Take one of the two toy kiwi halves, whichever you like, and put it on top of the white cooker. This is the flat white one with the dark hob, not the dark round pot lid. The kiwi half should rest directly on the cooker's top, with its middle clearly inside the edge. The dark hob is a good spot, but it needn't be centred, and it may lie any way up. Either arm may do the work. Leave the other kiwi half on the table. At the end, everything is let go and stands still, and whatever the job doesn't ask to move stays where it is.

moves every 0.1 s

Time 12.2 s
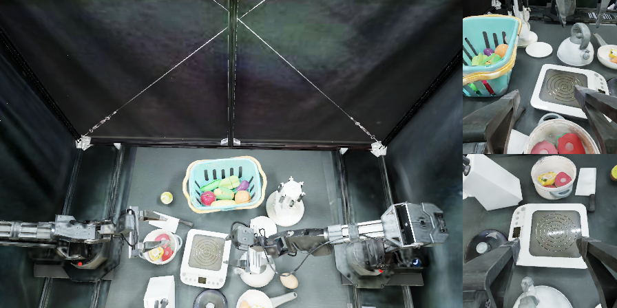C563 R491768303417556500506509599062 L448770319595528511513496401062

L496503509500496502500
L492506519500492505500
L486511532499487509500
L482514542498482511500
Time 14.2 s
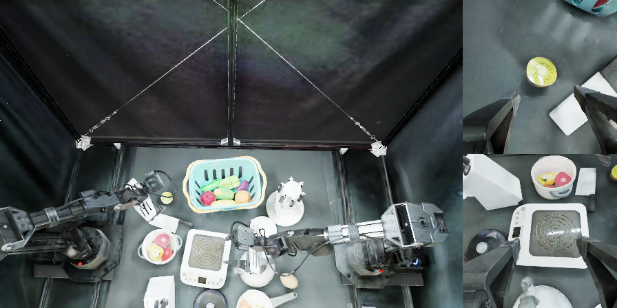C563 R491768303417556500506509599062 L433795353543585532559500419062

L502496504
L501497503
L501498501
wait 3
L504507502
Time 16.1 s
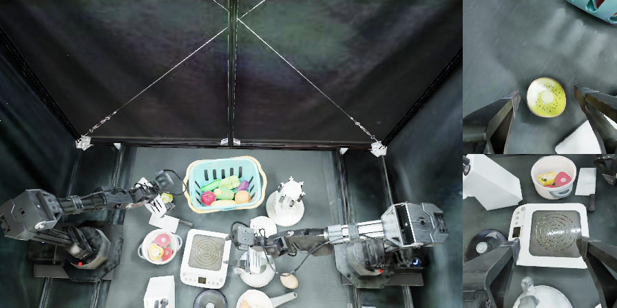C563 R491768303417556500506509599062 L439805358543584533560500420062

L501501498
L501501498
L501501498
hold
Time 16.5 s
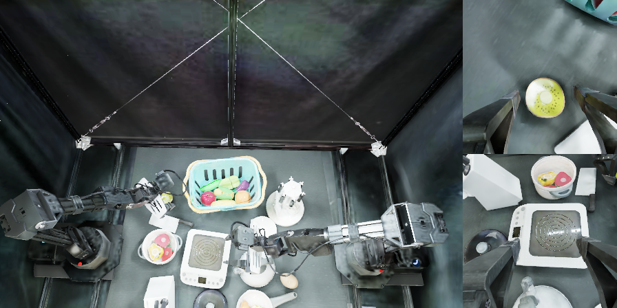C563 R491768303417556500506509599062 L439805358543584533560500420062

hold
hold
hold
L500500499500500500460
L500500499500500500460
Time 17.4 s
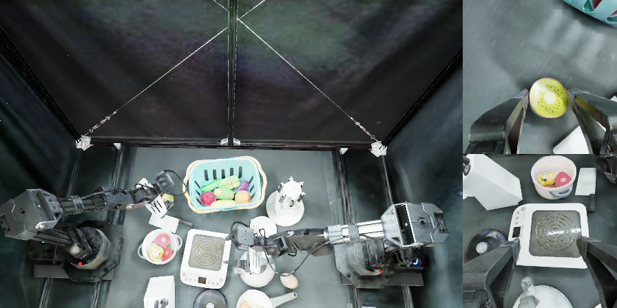C563 R491768303417556500506509599062 L440805358544584533560500420041

L499492499502500498490
L499483498503501496490
L501469490506503492490
L503461481508506489490
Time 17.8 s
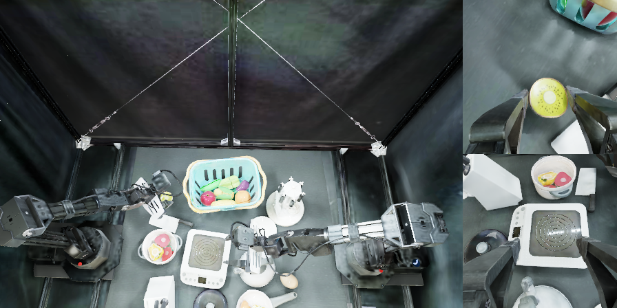C563 R491768303417556500506509599062 L440798356550579536558500419041

L509460466508512487490
L513463456507516487490
L518471449505520490490
L522478446504522493490
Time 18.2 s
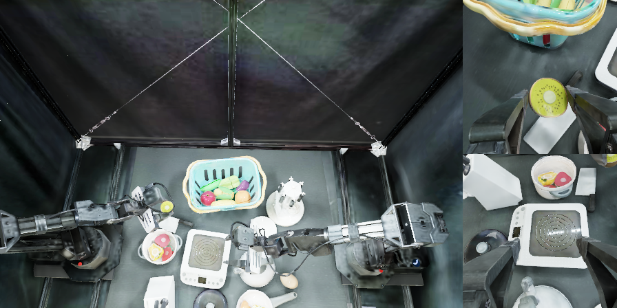C563 R491768303417556500506509599062 L445785341567568530541500409041

L528487445501523497490
L532492446500522500490
L539497451499520503490
L543500454499519505490
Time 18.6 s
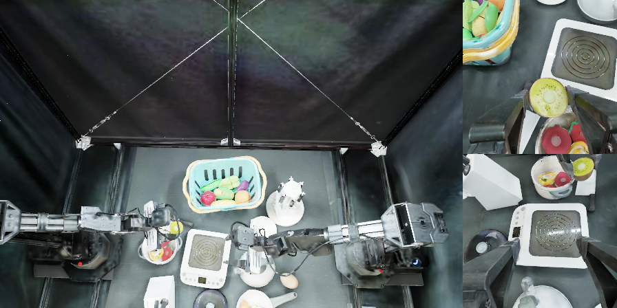C563 R491768303417556500506509599062 L456784323572568511515500401041

L547507458499516506490
L549513461499513507490
L543516471500509507490
L536518479500507507490
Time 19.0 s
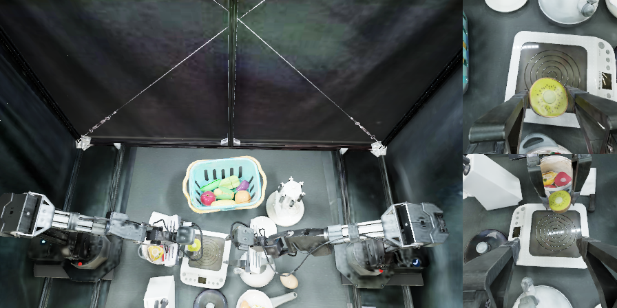C563 R491768303417556500506509599062 L470789310566575500500500400041

L525516488500504505490
L518514493500502504490
L512510496500501503490
L508507497
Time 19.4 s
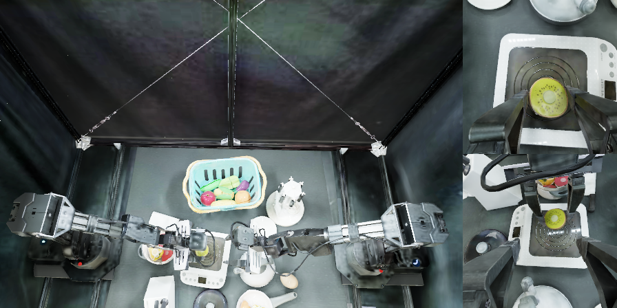C563 R491768303417556500506509599062 L475795308561579498497500400041

L505504498500500501490
L505502498
L506498498
L504498499
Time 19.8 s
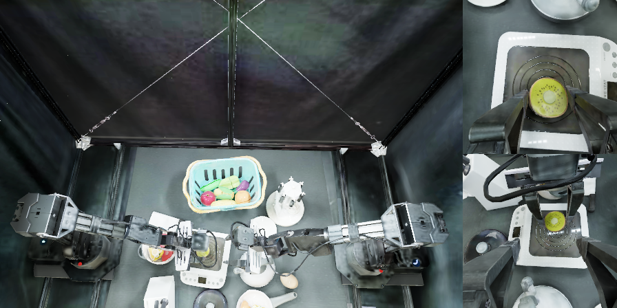C563 R491768303417556500506509599062 L475796308560580499497501400041

L504497499
L503498499
L503498499
L503497499
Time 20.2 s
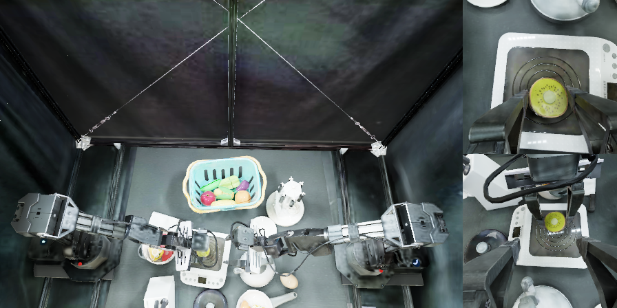C563 R491768303417556500506509599062 L476796308561580499497500400041

L502498499
L501498499
hold
hold
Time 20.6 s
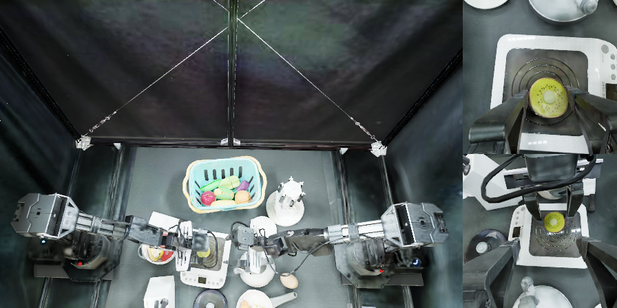C563 R491768303417556500506509599062 L476796308561579498497500400041

hold
hold
L501499501500500500521
L500499500500500500521
L500500501500500501518
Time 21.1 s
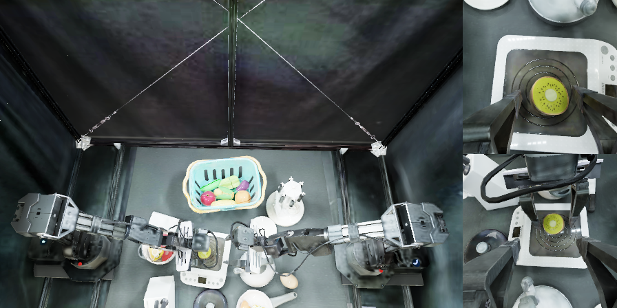C563 R491768303417556500506509599062 L476796308561579498497500400059

hold
hold
hold
hold
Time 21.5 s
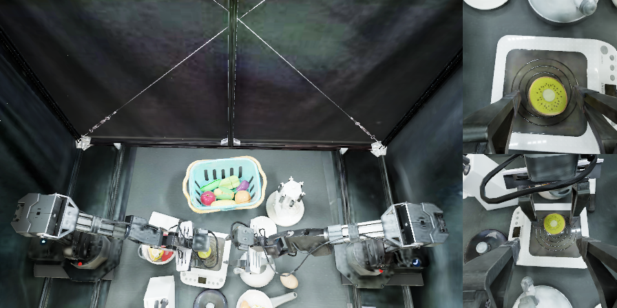C563 R491768303417556500506508599062 L476796308560580498497500400060

L496492500
L493483501
L488468501
L485459501
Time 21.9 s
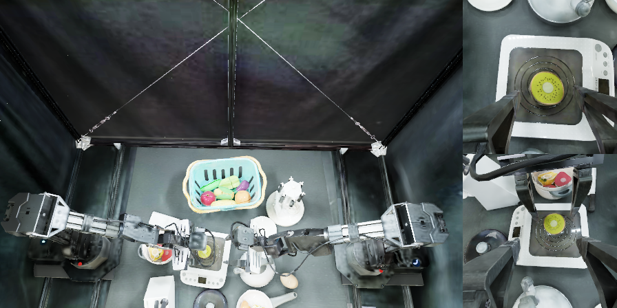C563 R491768303417556500506508599062 L473789308560580498497501400060

L485459501
L487464501
L493478500
L497490500
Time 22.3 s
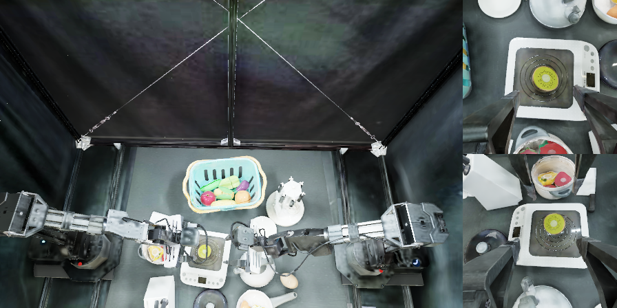C563 R491768303417556500506508599062 L469779308560580498497500400060

L499497500
hold
hold
hold
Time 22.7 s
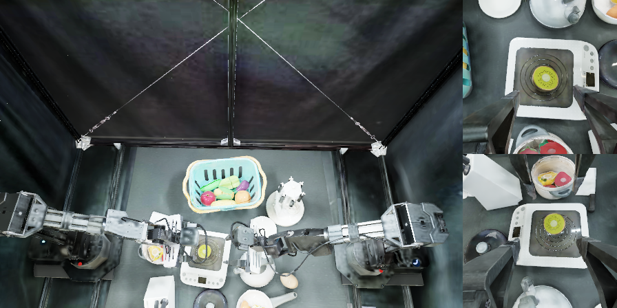C563 R491768303417556500506508599062 L469779308560580498497500400060

hold
hold
hold
hold
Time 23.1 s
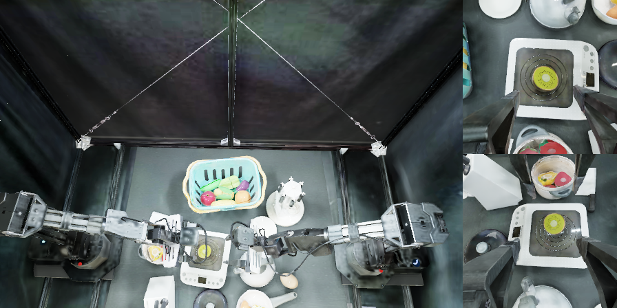C563 R491768303417556500506508599062 L469778308560580498497500400060

hold
hold
hold
hold
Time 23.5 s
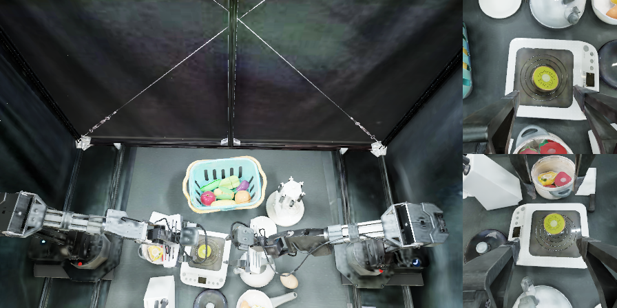C563 R491768303417556500506508599062 L469778308560580498497500400060

done
